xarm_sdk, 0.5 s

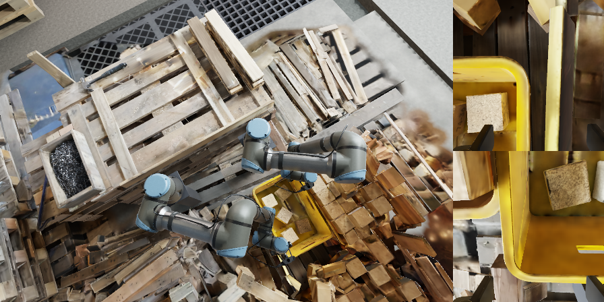R -252 -450 -349, 19 -1 -98, 5 100 0, 88. L -615 -105 -346, -26 1 -97, 4 100 0, 88. Camera -332 -16 1306, 27 -6 -96, -48 -87 -8
right.set_servo_cartesian([-251.6, -449.9, -348.7, 180.0, 11.2, 177.1])
right.set_gripper_position(850)
left.set_servo_cartesian([-614.6, -105.1, -346.5, 179.7, -15.1, 177.7])
left.set_gripper_position(850)

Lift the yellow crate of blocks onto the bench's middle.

right.set_servo_cartesian([-254.9, -461.1, -346.0, 180.0, 11.0, 177.1])
left.set_servo_cartesian([-614.6, -105.0, -346.7, 179.7, -15.0, 177.7])
